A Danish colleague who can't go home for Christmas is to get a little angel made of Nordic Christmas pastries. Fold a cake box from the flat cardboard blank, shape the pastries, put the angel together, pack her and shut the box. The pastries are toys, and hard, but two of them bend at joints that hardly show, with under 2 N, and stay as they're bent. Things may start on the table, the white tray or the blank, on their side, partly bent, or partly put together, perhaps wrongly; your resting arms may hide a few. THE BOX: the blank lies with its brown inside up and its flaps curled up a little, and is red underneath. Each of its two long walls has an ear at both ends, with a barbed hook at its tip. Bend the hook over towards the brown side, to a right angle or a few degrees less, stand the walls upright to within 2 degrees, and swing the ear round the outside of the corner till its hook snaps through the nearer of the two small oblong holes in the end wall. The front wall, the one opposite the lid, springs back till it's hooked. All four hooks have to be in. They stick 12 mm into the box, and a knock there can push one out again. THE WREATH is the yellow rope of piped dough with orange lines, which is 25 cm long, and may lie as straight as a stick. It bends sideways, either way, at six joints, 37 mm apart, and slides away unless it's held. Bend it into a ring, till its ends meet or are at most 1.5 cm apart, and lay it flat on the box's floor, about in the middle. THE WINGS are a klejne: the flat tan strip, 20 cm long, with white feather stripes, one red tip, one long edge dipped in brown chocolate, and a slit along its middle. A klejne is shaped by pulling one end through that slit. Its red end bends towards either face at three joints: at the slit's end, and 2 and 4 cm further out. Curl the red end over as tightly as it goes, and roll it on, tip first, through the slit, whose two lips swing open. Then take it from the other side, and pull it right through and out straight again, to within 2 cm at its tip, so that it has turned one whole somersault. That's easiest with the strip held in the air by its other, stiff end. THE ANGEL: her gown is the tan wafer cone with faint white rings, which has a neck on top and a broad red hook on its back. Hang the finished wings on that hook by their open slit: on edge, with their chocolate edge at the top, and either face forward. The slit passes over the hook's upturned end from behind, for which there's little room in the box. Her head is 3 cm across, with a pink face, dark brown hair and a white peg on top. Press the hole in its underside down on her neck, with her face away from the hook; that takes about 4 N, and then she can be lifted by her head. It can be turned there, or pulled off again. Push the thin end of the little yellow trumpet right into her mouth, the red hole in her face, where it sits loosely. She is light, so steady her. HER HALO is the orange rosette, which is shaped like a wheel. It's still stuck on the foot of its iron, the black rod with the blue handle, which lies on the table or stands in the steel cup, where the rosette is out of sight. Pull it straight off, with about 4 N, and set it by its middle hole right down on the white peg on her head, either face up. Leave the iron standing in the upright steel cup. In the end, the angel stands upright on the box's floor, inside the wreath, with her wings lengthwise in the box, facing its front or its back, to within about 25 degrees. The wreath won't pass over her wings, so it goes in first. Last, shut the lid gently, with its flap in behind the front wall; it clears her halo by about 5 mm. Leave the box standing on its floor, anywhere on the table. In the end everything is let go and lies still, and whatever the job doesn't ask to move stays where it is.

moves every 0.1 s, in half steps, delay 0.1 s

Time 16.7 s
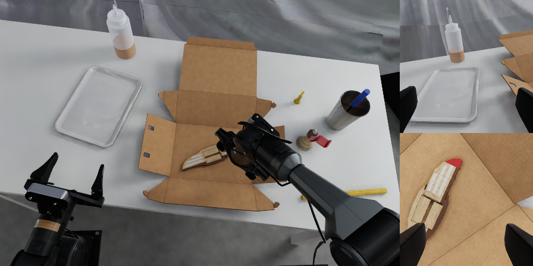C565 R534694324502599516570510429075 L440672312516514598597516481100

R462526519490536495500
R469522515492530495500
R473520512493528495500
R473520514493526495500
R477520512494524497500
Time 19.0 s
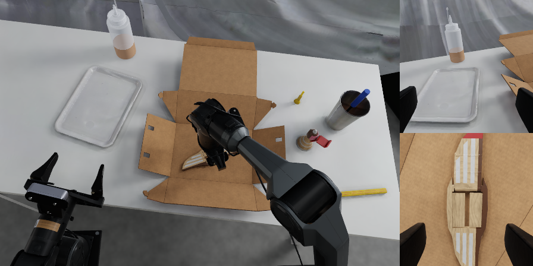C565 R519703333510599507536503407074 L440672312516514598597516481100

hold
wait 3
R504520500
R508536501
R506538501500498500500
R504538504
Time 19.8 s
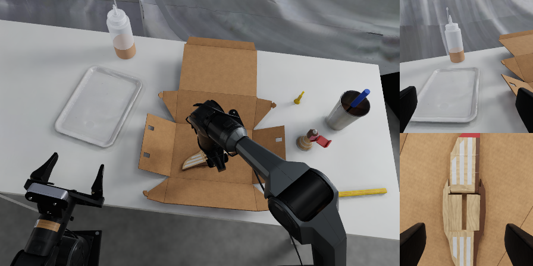C565 R519706333512599505535500406074 L440672312516514598597516481100

R503534508
R503530510
R503524510
R505522510
R505520512
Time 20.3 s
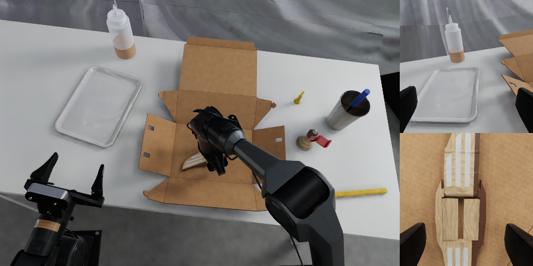C565 R519711332511599505536500407074 L440672312516514598597516481100

R505522512
R505522512
R507520511
R507514511
R505510512
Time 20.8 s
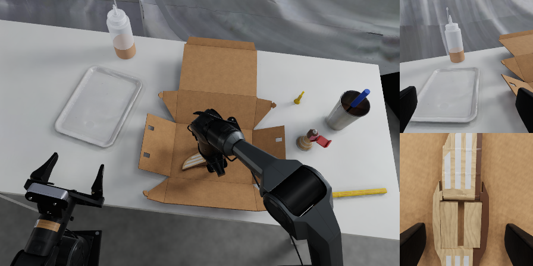C565 R520714332511599504536500407074 L440672312516514598597516481100

R505506512
R505506510
R505504510
R505504510
R505504510
R505504510
R505504510
R503502510
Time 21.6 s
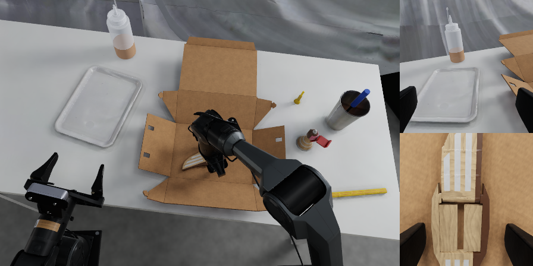C565 R520715333511599505536500407074 L440672312516514598597516481100

R503500506
hold
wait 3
R500498502500500500492
R500498502500500500492
R500498502500500500485
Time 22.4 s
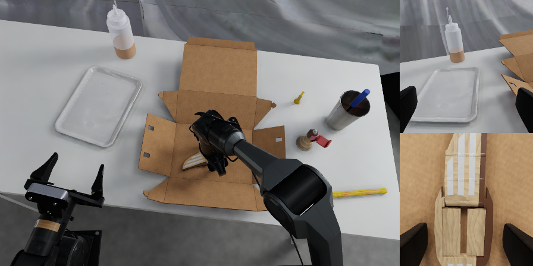C565 R520716333511599506536502407069 L440672312516514598597516481100

R498498502500500500485
R498498502500500500485
R498498500500500500485
R498498500500500500485
R498498500500500500485
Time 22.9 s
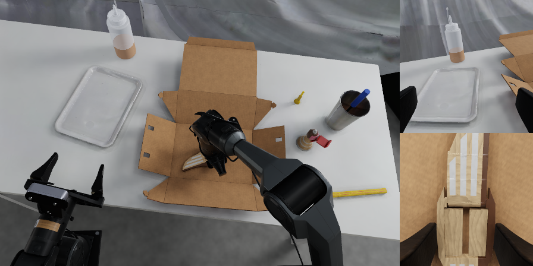C565 R520716333511599506536502407053 L440672312516514598597516481100

R498498500500500500492
R498498502500500500492
R506456497500498500492
R511414493
R548398478500496500490
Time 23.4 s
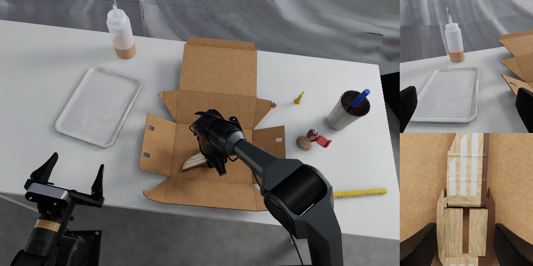C565 R521714333511599506536501407053 L440672312516514598597516481100

R577398465502494502490
R589424458502494502490
R587446458
R579458465502494502490
R552470479504494502490
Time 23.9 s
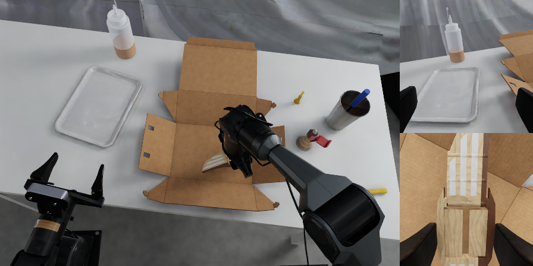C565 R537696326511599506537502407053 L440672312516514598597516481100

R553472483506496503490
R561472485506498503490
R574468479508498503490
R555476487506498501490
R557480489506500501490
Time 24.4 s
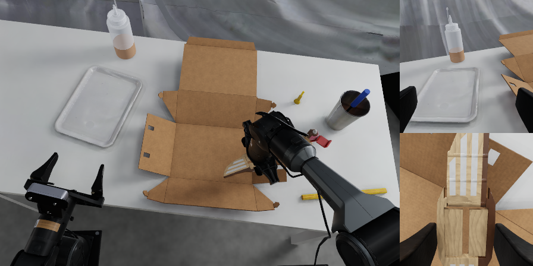C565 R549692322509599509537505407053 L440672312516514598597516481100

R565482488508502501490
R579480487508502503490
R557484491508500501490
R560488495506502501490
R568492494506506501490
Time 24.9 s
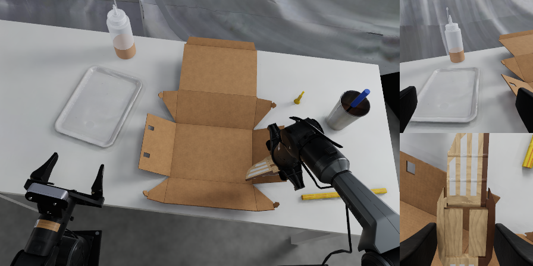C565 R563689319509599512533508406053 L440672312516514598597516481100

R584492495508508499490
R560494497506504499490
R558498499506504499490
R566504502504506500490
R581506503504510498490
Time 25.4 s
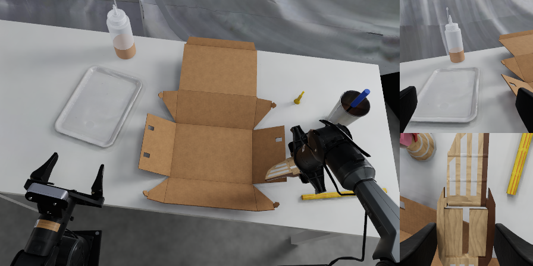C565 R576689318510599513527510404053 L440672312516514598597516481100

R560504503502506498490
R561508505502506498490
R567516508500506498490
R579524511498508498490
R557522509496504498490
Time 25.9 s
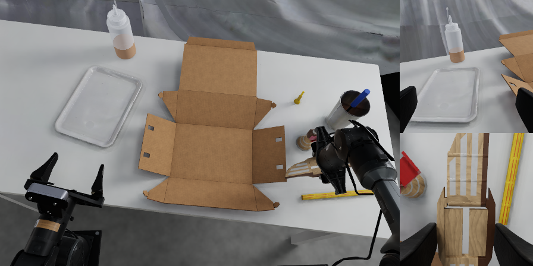C565 R590691319512599512519510402053 L440672312516514598597516481100

R557524513496504498490
R562526521496504498490
R576534523496504498490
R556524519
R554528521498500500490
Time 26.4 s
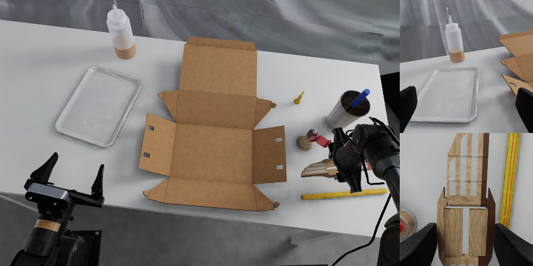C565 R605697320513599506513504401053 L440672312516514598597516481100

R558534525498500500490
R569542530496500500490
R550532524
R546532524
R544532524500498500490
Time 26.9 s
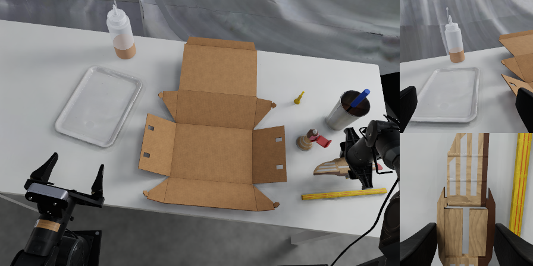C565 R615704324512599503511501401053 L440672312516514598597516481100

R544534526
R540532525
R526520518
R515520513
R507520509
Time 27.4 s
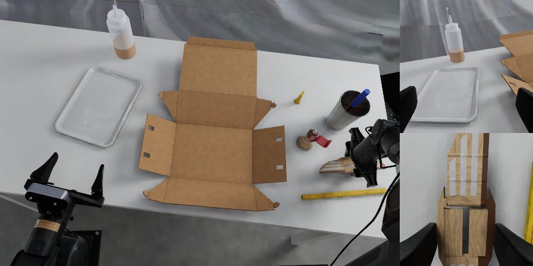C565 R622710327512599502510501401053 L440672312516514598597516481100

R503522508
R503522506
R500522502
R500522502
R500522500
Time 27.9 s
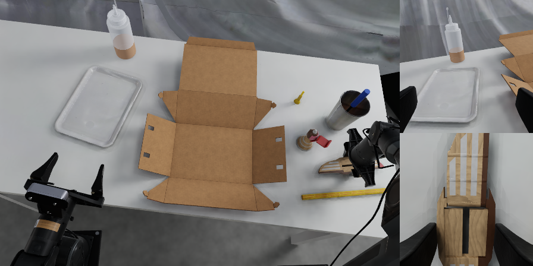C565 R622714328512599503512501401053 L440672312516514598597516481100

R500520500
R500514500
R500510500
R500506500
R500504500
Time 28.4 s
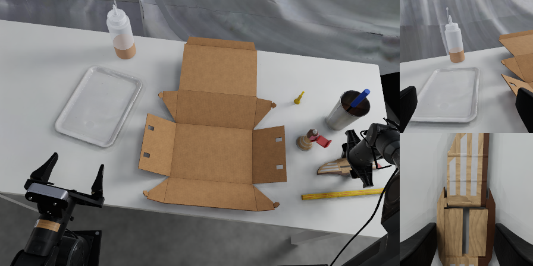C565 R622716328512599503512501401053 L440672312516514598597516481100

R500504500
R500504500
R500504500
R500504500
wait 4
R500502500498500500518 L511506513486502495491
R500502500498500500518 L522512526471502491491
R500502500498500500512 L533514535461502485486
L539508537460502481490
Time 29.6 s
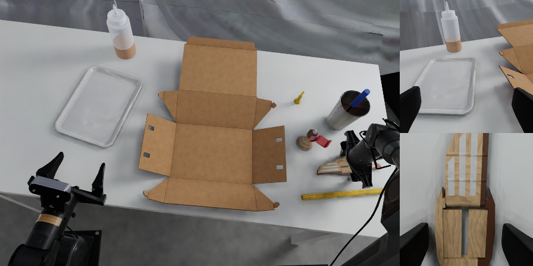C565 R622717328512599502512501401069 L441675314517526595597512479089

L542508538460502481485
L544512538460502481490
R496468498 L544516538460502481486
R492438499 L542518538460502483490
R492440499 L528512526473502488494
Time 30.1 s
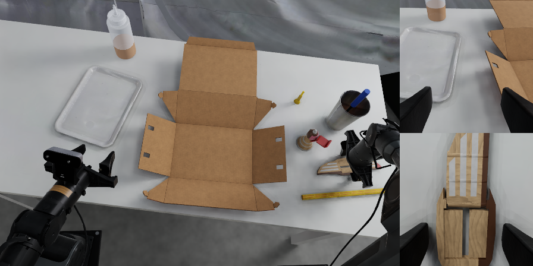C565 R623716328512599502512501401069 L448679322523551583597494477067

R475444488506490501500 L530518523471504487490
R456454476508478505500 L531524527465504485490
R437466463513464509492 L537530533458504484486
R428476460515456511492 L541530535456504482490
R427482466519452510490 L541534535456504482485
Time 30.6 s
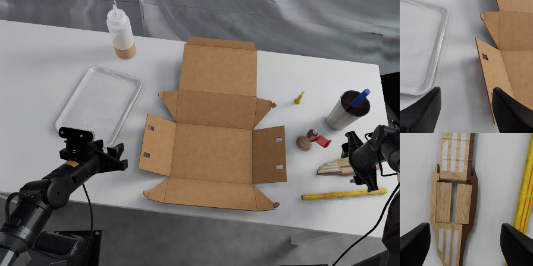C565 R617708322509599506522504402064 L455684328530567568595479478049

R427482472519452510494 L541536535454506482490
R430482480519452510492 L541538535454506482486
R430482484521452510494 L541540533454506482491
R431482490521452510491 L541540533454506482494
R431480494521450510494 L541542531454504482500
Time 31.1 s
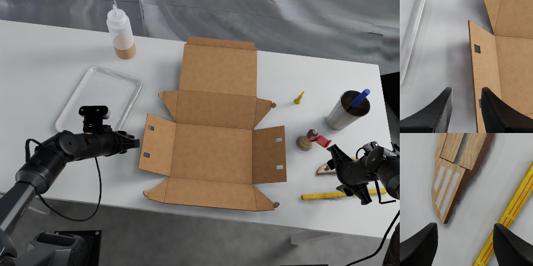C565 R603706316497599517550516415050 L462693335540581542592463485028

R434480500521450510492 L539538527458504484500
R434480504521452510494 L534534523463502485500
R437482512521452510491 L523520514475502488500
R437480516521452510494 L514510505487500493500
R438480522521452510492 L508502499493500495500
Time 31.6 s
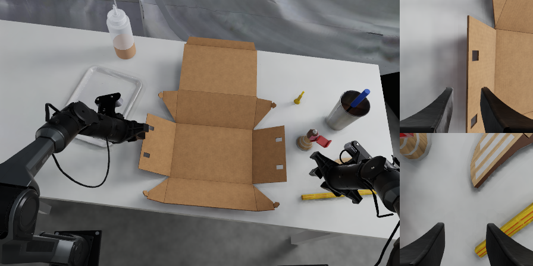C565 R591704315482595525572530438037 L467700341547586522588454493027

R436480522521452512494 L506498497
R436480528519450512493 L506498497
R439482532517452513495 L506498497
R454486524513464509500 L506498499
R460486526511470509500 L506498499
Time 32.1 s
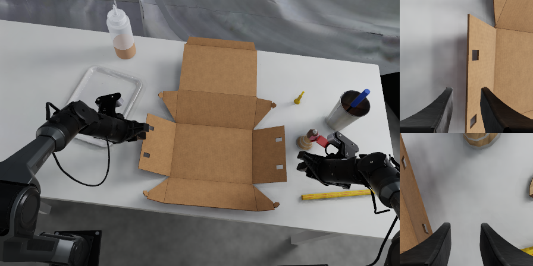C565 R581702321468590529585541466027 L468700340547586521588453494027

R464488525509474509500 L506498499
R464488525509474509500 L506498499
R468488521509476507500 L506496499
R475488514507482505500 L506498499
R477488514507486505500 L506498499
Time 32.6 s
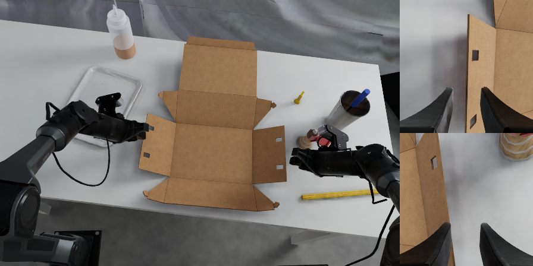C565 R576701325461588528587545482027 L468700341547586521588453494027

R477490514507486505500 L506498497
R477490516507484505500 L506498497
R477490516507484507500 L506498497
R477488514505486506500 L506498497
R481490510505490506500 L506498497
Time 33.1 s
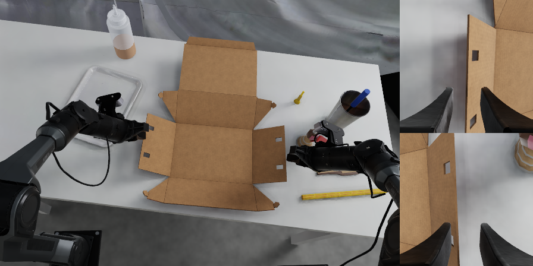C565 R574700328457586527588547490027 L468700341547586521588453494027

R484490505502494504500 L504498498
R486492503502494504500
R488490503502496504500
R488492501502496504500
R488492501502496504500
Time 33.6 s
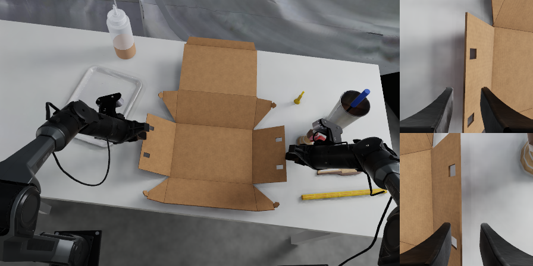C565 R574700328456586527588547492027 L468700340548585520587452495027

R488492501502496504500
R488492501
R488492501
R490492501
R492494501
R496496502
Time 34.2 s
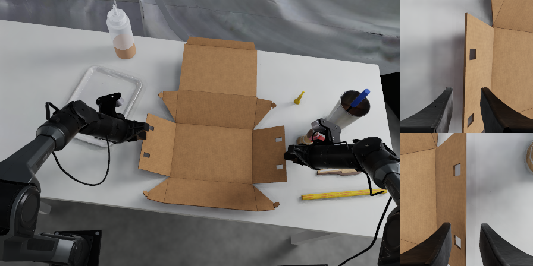C565 R572700328455585527587549493027 L468700340548585520587452495027

R498496502
R500496502
R500496502
R500496502
R500496502
R500496502
R500496502
hold
R492508505 L508510503
R487518509 L513520507
R485524511 L515524509
R493524509 L513518507
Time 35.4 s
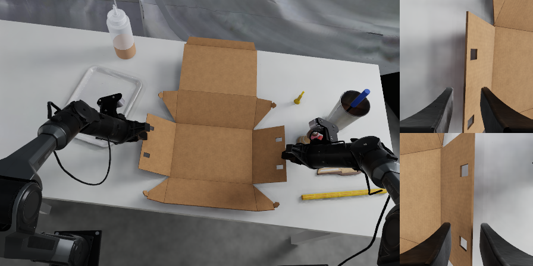C565 R570700329453584526587550495027 L469702341549585519587451495027

R497524506 L513516507
R496524504 L510516505
R494524503 L510516505
R494526503 L510518505
R494526503 L510518503
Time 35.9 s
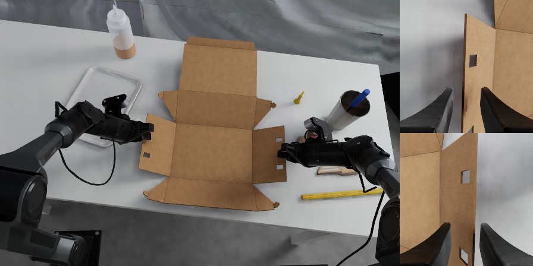C565 R569703331454584528587549495027 L471704342549585519587451495027

R494524501 L510516503
R498520498 L506512501
R500516498 L504508500
R502514496 L502506498
R504512496 L502506498
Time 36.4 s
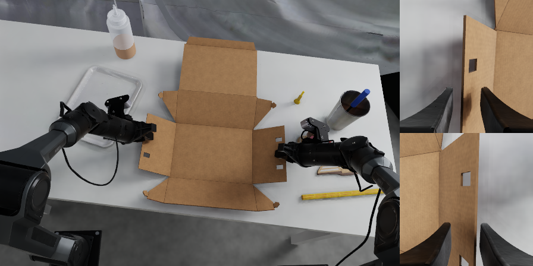C565 R568705332454584528587549495027 L472706342549585519587451495027

R504512496 L502506498
R504512496 L502506498
R504512496 L502506498
R504512496 L502506498
R502508496 L500504496
R502506498 L500504496
hold
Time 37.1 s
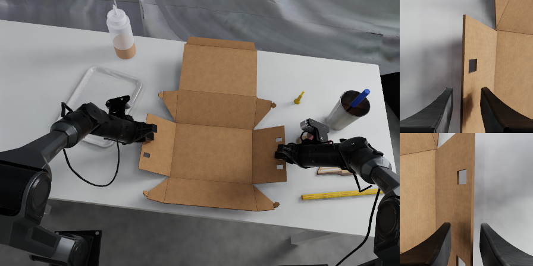C565 R568706331454585527587549494027 L472707342549585520587451495027

hold
R486484499499500490493 L514484499503500512493
R470470501498500478493 L528468498504500522493
R458456502497502468500 L540454498503498532500
R454446506499502462500 L544446502505498538500
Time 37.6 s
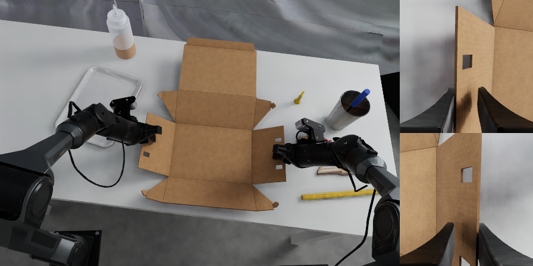C565 R566705331461588526590542494021 L475706342542589520591458495021

R442448505499500462500 L556450495503498538500
R438452503499500462500 L559456489502500540500
R434460502499500462500 L561464489502500540500
R434464502501502462500 L561474491504498540500
R436472506501502464500 L562482495505498538500
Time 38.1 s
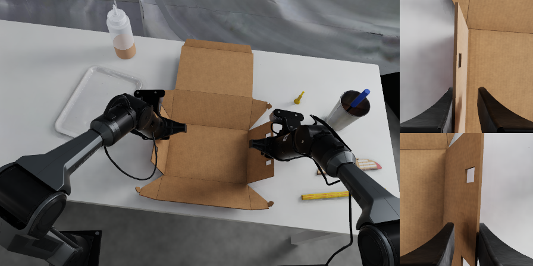C565 R555698331487597522599515494021 L485698341516597521599486494021

R439482509501504466500 L562484497505498534500
R461490508502504480493 L542486500506498520492
R482492506503502492493 L522486502505498506492
R495492507504500500490 L510486505506498497491
R499492508504500504493 L507486507505500493494
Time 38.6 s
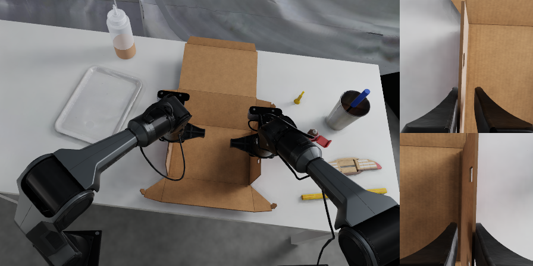C565 R549696331505598521600497492013 L491698340496598521600506494013

R501492508504500504492 L505486508505500493492
R503492506504498504494 L501486508505500493493
R492492497504500504500 L500484502507502491500
R489492485504502502500 L494484497505502493500
R484494477504504502500 L489486493506504495500
